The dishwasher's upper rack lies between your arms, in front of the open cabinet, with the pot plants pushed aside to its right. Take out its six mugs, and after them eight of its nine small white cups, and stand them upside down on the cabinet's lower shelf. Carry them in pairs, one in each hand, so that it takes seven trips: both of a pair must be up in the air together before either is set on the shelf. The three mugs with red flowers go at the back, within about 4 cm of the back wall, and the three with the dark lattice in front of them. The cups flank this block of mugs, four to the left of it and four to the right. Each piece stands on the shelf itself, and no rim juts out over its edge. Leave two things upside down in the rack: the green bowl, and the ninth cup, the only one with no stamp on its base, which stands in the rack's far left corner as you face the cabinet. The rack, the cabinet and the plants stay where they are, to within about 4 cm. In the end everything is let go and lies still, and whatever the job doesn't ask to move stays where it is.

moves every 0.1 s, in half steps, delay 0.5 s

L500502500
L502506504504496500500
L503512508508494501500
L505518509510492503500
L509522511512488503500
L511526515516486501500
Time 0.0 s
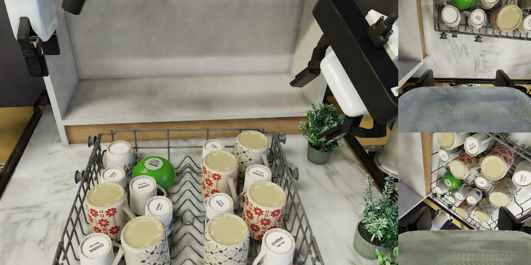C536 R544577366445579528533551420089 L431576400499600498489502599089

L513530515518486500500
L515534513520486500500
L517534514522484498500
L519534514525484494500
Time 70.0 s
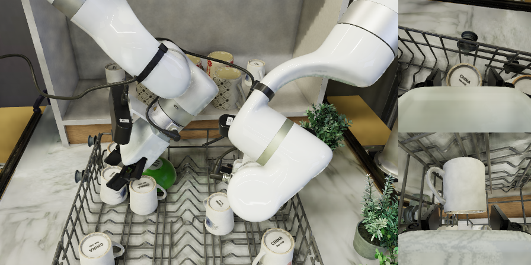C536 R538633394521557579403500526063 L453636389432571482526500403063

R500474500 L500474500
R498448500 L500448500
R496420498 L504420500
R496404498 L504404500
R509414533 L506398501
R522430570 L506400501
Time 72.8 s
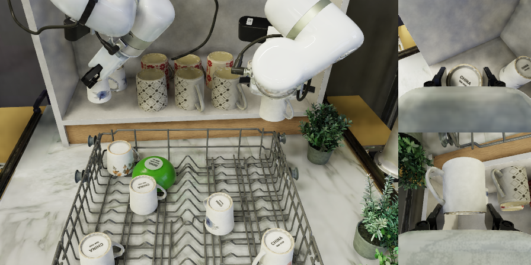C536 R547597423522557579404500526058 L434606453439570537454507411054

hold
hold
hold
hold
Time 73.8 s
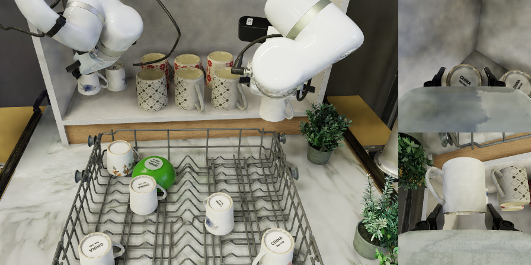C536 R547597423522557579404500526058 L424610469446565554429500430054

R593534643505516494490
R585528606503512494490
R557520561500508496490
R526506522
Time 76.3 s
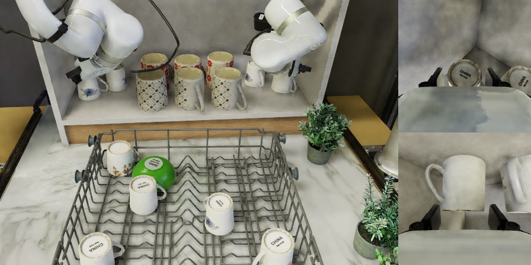C536 R568613484537550578409500542067 L424614469446564554429500430064

R470432453489484505500 L543430468502518498506
R485434489494468501500 L519436494502532498500
R500464498498480502500 L500464500502518498500
R500488498 L498490500
hold
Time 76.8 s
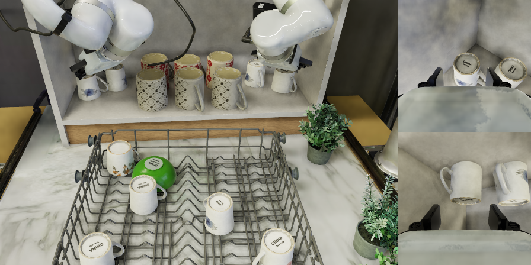C536 R563605472534562571410501543069 L431605460445564554429499429067

hold
hold
L511504495502508500500
L540512484506526499500
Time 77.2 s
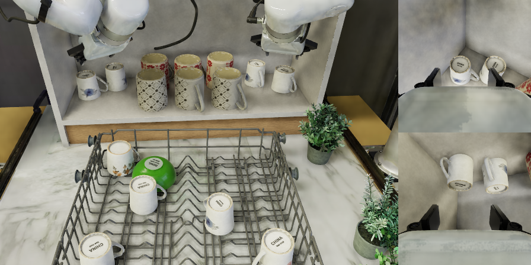C536 R560595468523565572405501530070 L435595458453564561420500439071

L576524461512548499500
L605538427516570499500
L619552384516588499500
L613564342512598501500
L592576306508604505500
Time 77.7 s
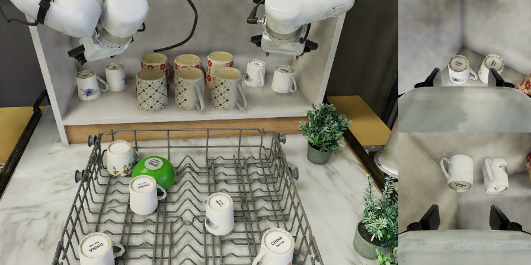C536 R560595468523565572404501530070 L439596457460562567415502447071

L556584284503604506500
L514586284501596510500
L477580313501582514500
L463564360501564512500
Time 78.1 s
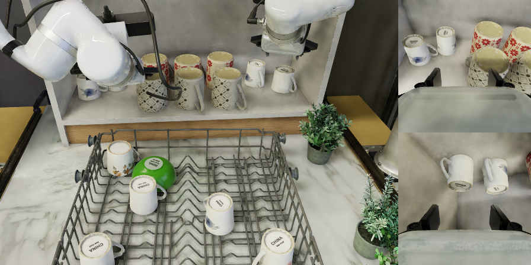C536 R560595468523565572404501530070 L462603438502555584400507498071

L467540419499538508500
L485516470500514504500
L498502496
hold
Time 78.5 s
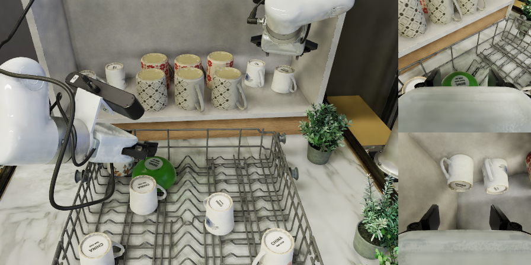C536 R560595468523565572404501530070 L473619393557555562425503566071

hold
hold
R489504491498494500500
R453514462496474500500
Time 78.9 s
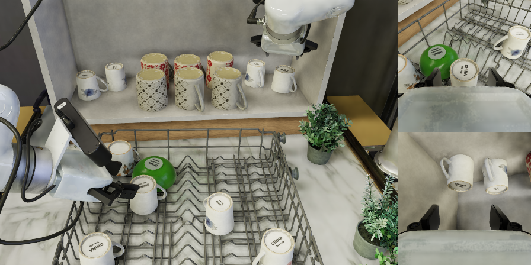C536 R560595468523565572404501529070 L468626378567558547443500582071

R411528418494450499500
R386542367492430497500
R380554314488414495500
R395560265486402495500
R430564230489394493500
R478566213489392489500
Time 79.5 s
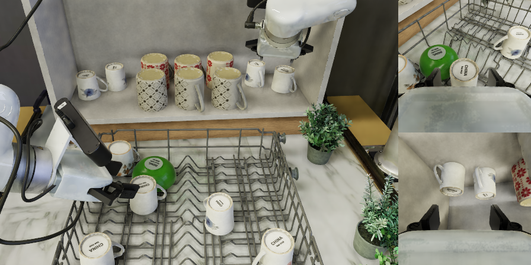C536 R552597462512567574401501516070 L468626378567558547443500582071

R526564217489398487500
R564556243491408489500
R586548289493420489500
R582536347497440492500
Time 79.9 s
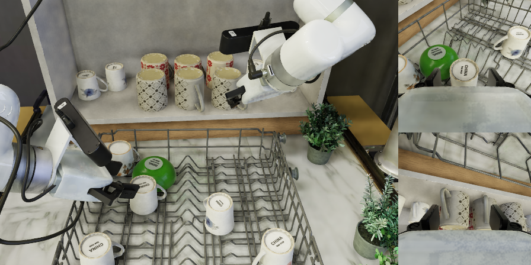C536 R528608419467573560413502450070 L468626378567558547443500582071

R554520415498466496500
R523508468498486498500
R504502496
hold
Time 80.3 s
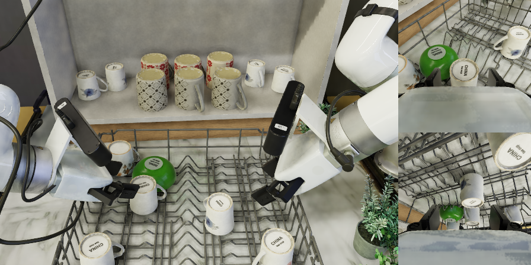C536 R535620362443580519469501405070 L468626378567558547443500582071

hold
hold
R492510501 L506508505
R488520503 L513516509
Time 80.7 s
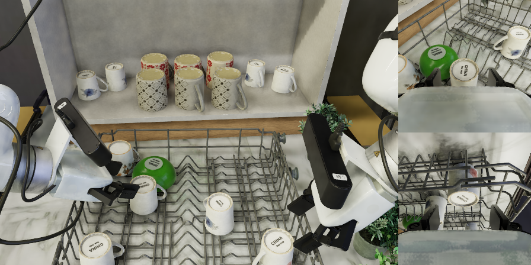C536 R544624345443582504492499400070 L468626378567558547443500582071

R488528505 L515522511
R486528503 L515522511
R486528501 L513522511
R492516501 L507512507
R492516501 L507512507
R488520501 L513516509
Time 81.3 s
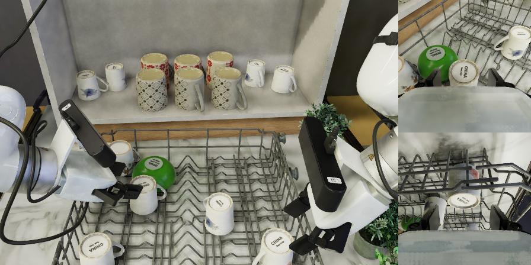C536 R542627346443582504492499400070 L470629380567557546443500582071

R486528503502502500500 L515522513
R486528503 L515522511
R486528503 L515520511
R492516501 L509512507
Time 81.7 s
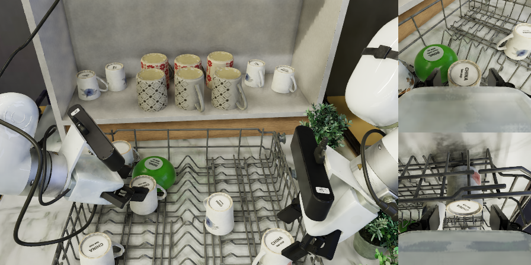C536 R540630346443582504492499400070 L472632381567557547443500582071

R498506500500500498470 L502504502500498500470
R500500500500500500470 L500500500500498500470
R500500500500500500478 L500500500500500500478
R500500500500500500483 L500500500500500500483
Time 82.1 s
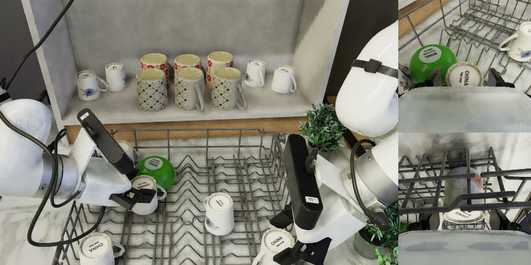C536 R537636346442582505491500400070 L476636384567557546443500582071

R500500500500500500483 L500502500500500500483
R500500500500500500483 L500500500500500500483
R500474500 L500474500
R500448500 L498448500
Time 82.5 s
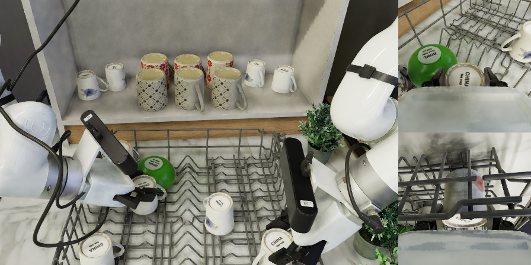C536 R537637347443582505491500400058 L476637384567557547443500582058

R498416496 L502418498
R500402498 L502404500
R498392496 L491410537
R498394496 L477428574
R501410534500516504490 L468438589
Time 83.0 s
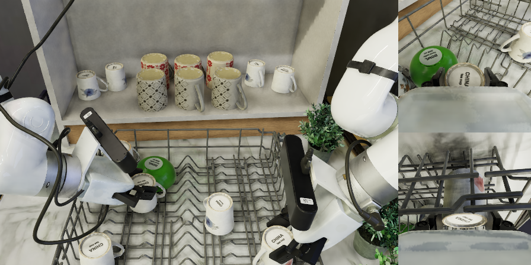C536 R537632347443582506491501400058 L476632384567558547443499582058

R503424575501532506490 L468436589
R503460551500518504490 L481460552
R501484510 L495486516
hold
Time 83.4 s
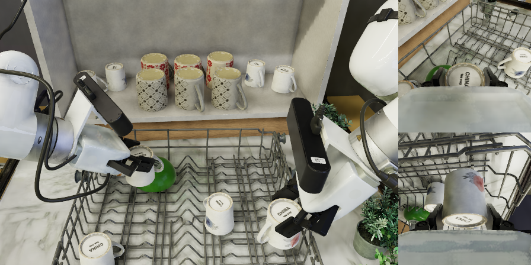C536 R537615347444582506491501400058 L475616389567558547443499582058

hold
hold
hold
L499502514500492500490
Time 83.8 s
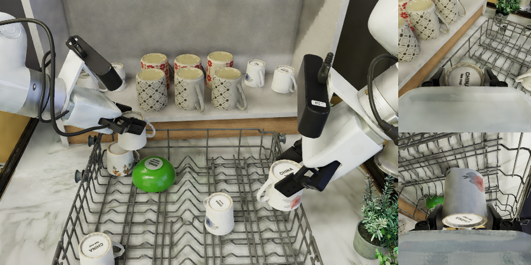C536 R537603356443581514478501403058 L470607403567557547443500582058

L493506552500474498490
L483510595500452498490
L464514627502436498490
L445514638504428496490
L428512630508428499490
L422508609510434501490
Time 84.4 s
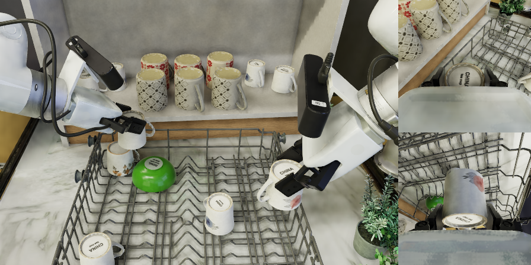C536 R538603356443581514478501403058 L469607406564557551438500578058

L432506580508448501490
L456504546506470501490
L482500516502488500490
hold
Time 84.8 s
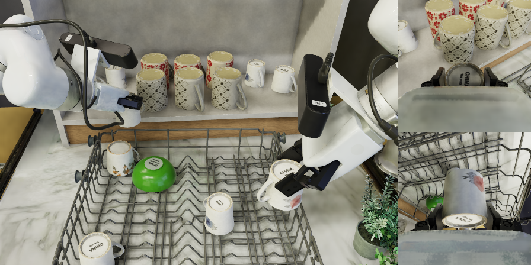C536 R538603356443581514478501403058 L459610433534554577408501540058

hold
hold
hold
R494504520502508500490
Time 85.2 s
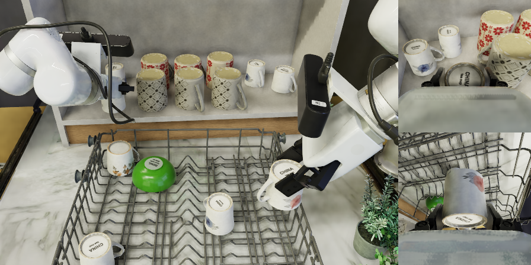C536 R538603356443581514478501403058 L447611447508550586400499510058

R481510577502528500490
R472520648504550502490
R479526709506568505490
R500526741507578507490
R529524750507584509490
R557522734509580509490
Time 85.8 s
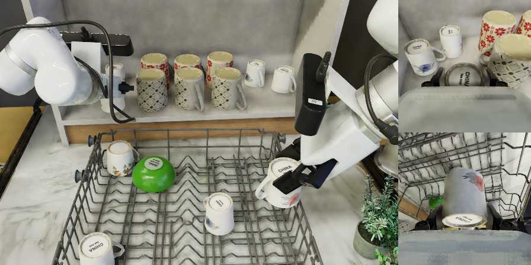C536 R537603361444581518472501404058 L447611447507550586400500509058

R572516699511570509490
R569512649509556507490
R546506587506534505490
R519502534502512502490
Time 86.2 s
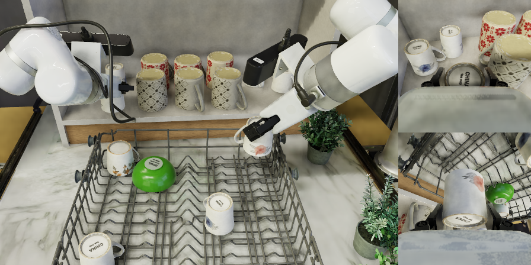C536 R534608405457577547428502431058 L447611447507550586400500509058

R503500506
hold
hold
hold
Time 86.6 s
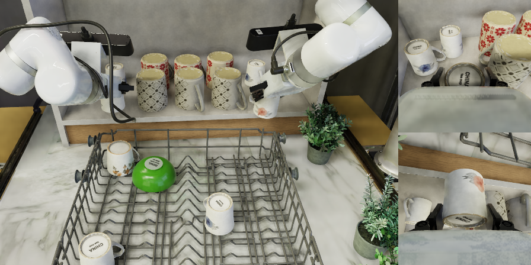C536 R547611442480571567404500471058 L447611447507550586400500509058

R499502512500500500506 L501502508500502500506
R498502524 L501502516
R499504530 L496504520
R499504530 L496504520
R499504530 L498504520
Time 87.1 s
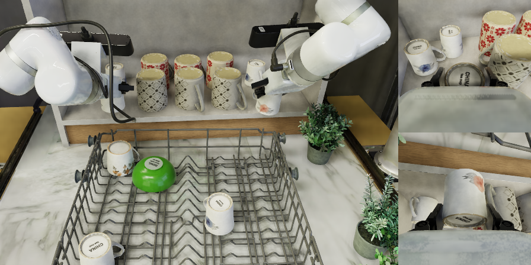C536 R549611444481571568403500474058 L447611447507550586400500509058

R500504524 L499504516
R500504524 L499504516
R500504526 L498502518
R499504528 L498504518
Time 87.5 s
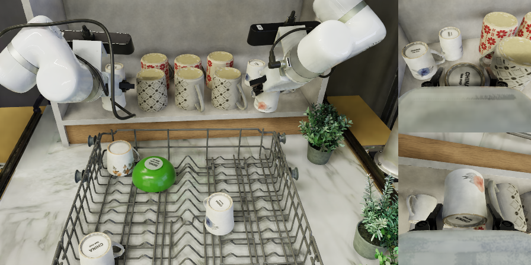C536 R548612449481571568403499474058 L447611451508550586400500509059

R499504530 L498504518
R499504530 L498504520
R500504524 L499502516
R500504524 L499504516
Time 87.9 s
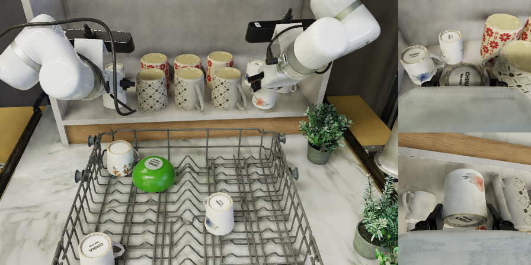C536 R547612454481571568403499474058 L447612454508550586400500509059

R497504528 L500504518
R497504530 L498504518
R497504528 L498502518
R499504528 L498504520
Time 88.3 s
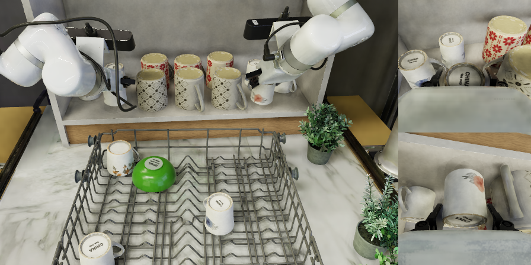C536 R547613460481571568403499474058 L446612458508550586400499509059

R500504524 L501502516502500498500
R499510514 L499510508
R500516504 L500518502
R502512500500500498514 L500512500500500502514
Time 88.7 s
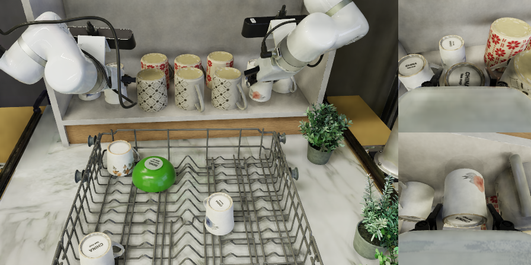C536 R547613465481571568403499474058 L446613462508550586400499509059

R502506500500500498509 L500504498500500502509
R500502500500500500506 L502500498500500500506
L500502498
hold
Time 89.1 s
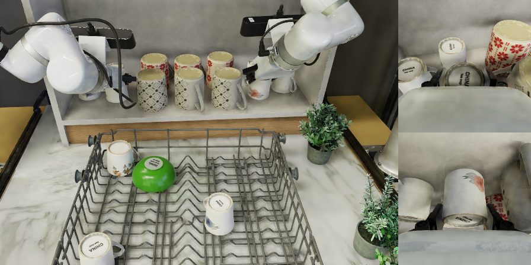C536 R546615469481571568403499474058 L446615465508549587400500509059

hold
R506474474 L497482470488500501500
R513450451 L494464439476500502500
R510426433502498502504 L497440421478500498504
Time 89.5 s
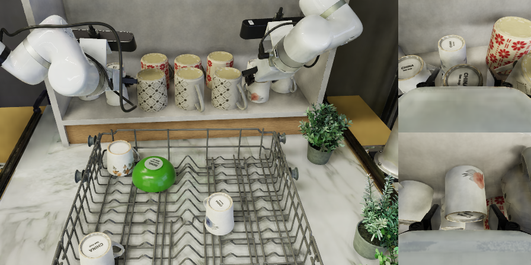C536 R547616469482571568403500474067 L446615465508549587400500509068

R515420425 L496434413482500498500
R488422417 L506432408490502497500
R462430412 L514432409
R471462447 L513462447
R488488483 L509488485
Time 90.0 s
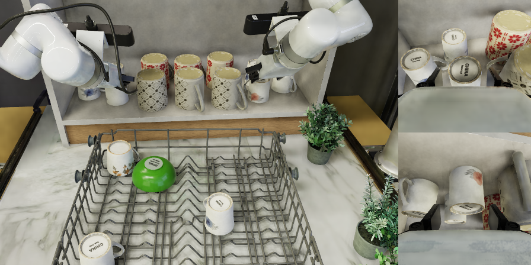C536 R550608461484571569403502475068 L444609454506561579400498509068

hold
hold
L513502485500508498500
L549514442502532498500
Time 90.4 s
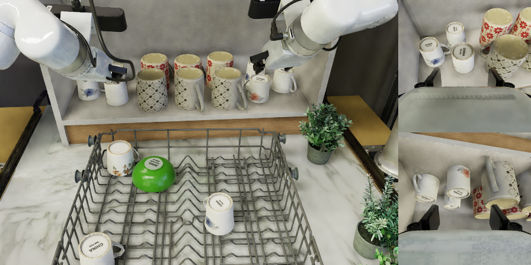C536 R547595447482570569403501474071 L445599438507564577400499509071

L587532379502562498500
L597550314502586500500
L572566260500600502500
L525578227497608508500
L469584230497606512500
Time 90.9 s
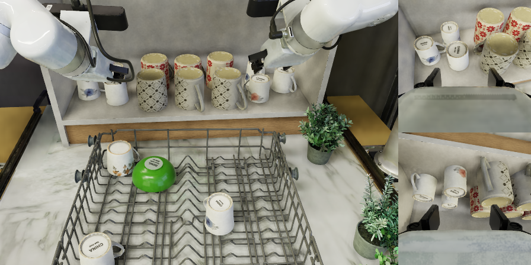C536 R546595446482570569403500474071 L451599432516563576402501520071

L425580266497592514500
L412568325499572514500
L435542400501544510500
L473518465502518504500
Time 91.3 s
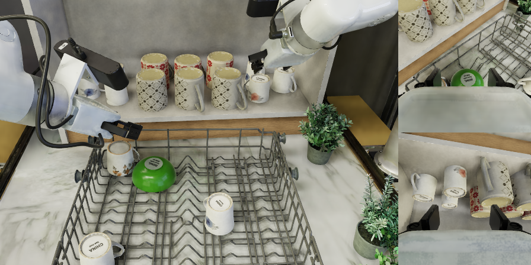C536 R546595446482570569403500474071 L467608390558563551432502574071

L494504495
hold
hold
hold
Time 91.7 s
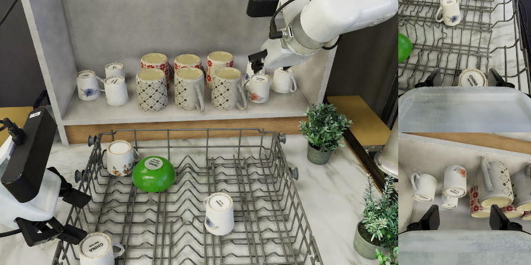C536 R546595446482570569403500474071 L452624345571570507490500599071

hold
R487502489500496502500
R452510455506482503500
R412524408510464505500
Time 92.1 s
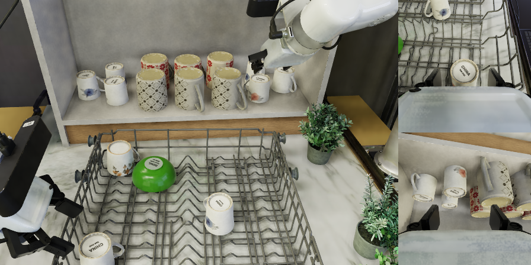C536 R546595446482570569403500474071 L451624344571570506492500600071

R391546353510448505500
R393566307510436505500
R416588273508430501500
R454604263506432497500
R490608282502438496500
R514594327501450494500
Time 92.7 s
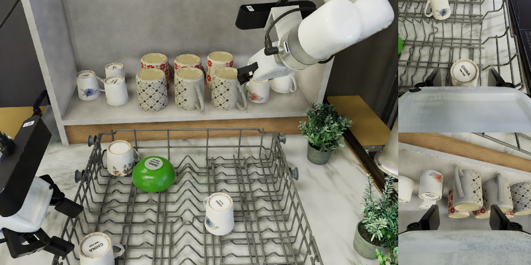C536 R533598432466566567410498456071 L451624344571570506492500600071

R517562397503470494500
R508526461502490498500
R501506494
hold
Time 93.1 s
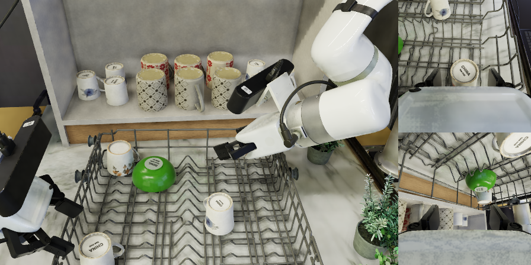C536 R518615385436563544442498419071 L451624344571570506492500600071

hold
hold
R494508503 L508508501
R485518507 L514518501
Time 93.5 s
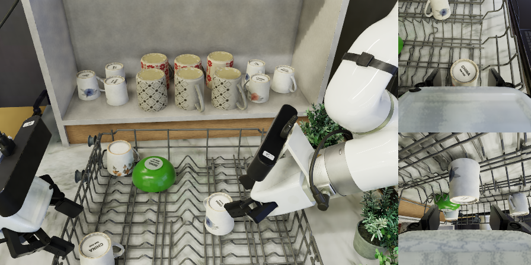C536 R520625366431564533457500410071 L451624344571570506492500600071

R483524510 L518524502
R483522510 L518524502
R483522508 L516524501
R483522508498498500500 L516524501
R485522509 L518524500
R485522511 L518524500500498502500
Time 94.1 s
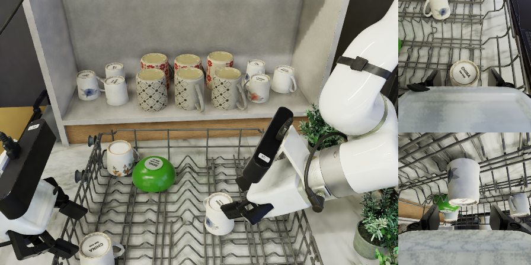C536 R518628367430564533457500410071 L454627344571570506492500600071

R483524508 L516524501
R483522510 L516522501
R491514507500500498470 L510512501502500500470
R498504502500500498470 L504504500502500500470
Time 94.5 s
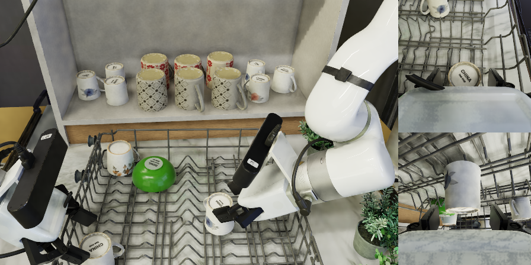C536 R514632369430564531458499409071 L457632344571570506492500600071

R498500500500500500478 L500500498500500500478
R498500500500500500486 L500500498500500500483
R500500500500500500486 L500500500500500500483
R500500500500502500486 L500500500500500500483
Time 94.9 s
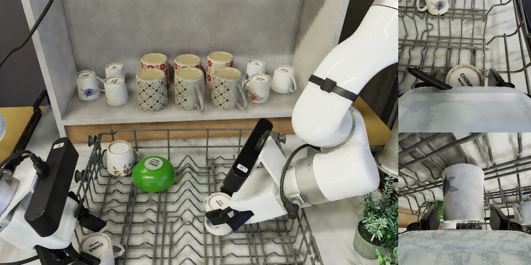C536 R512636370430565531458499409063 L460636345570571507491500600064

R500474500 L500474500
R500448500 L500448500
R498416500 L504418498
R498400500 L502402498
R517408532498516504490 L502394498
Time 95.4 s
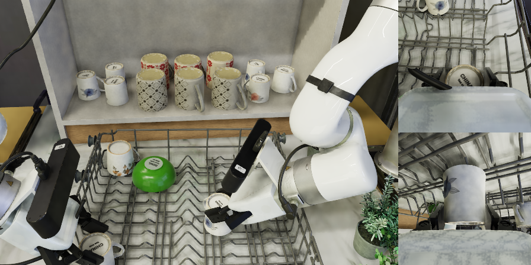C536 R511636370431565532458499409055 L460636345570571507491499600058

R540426566498532504490 L502396498
R551438579500534500490 L494400526498484498490
R549436579500534500490 L487400553498468496490
R528460543498520502490 L491440531498480496490
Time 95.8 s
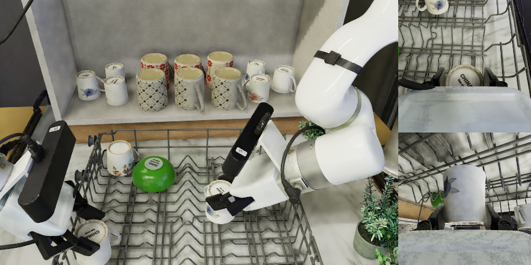C536 R512625371431565532458501409055 L460624345569572507492498600058

R505486507 L498478502
hold
hold
hold
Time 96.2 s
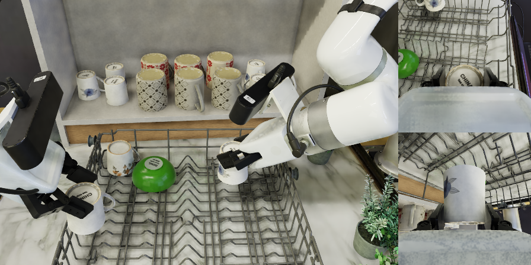C536 R519610385440565547439501421055 L459604349569571514482498598058

hold
L505502512500496502490
L516508546498478502490
L528514593498456502490
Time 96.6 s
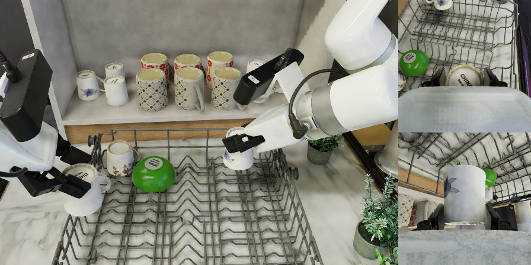C536 R521607388442565549435499424055 L458599351569570517477499597058

L530520633498438504490
L523524667498422504490
L505526691500410504490
L477526703502404502490
L451524700504400500490
L426522690506398501490
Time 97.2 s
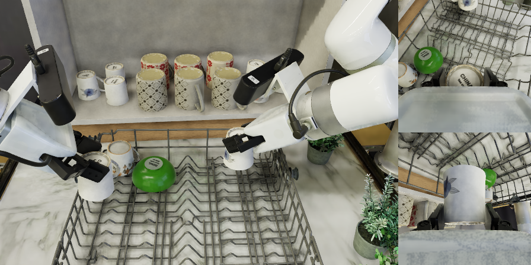C536 R521607388442565549435499424055 L462601366562572531455500589058

L406516670508402501490
L396512643510412501490
L397508613510422503490
L408506582510434503490
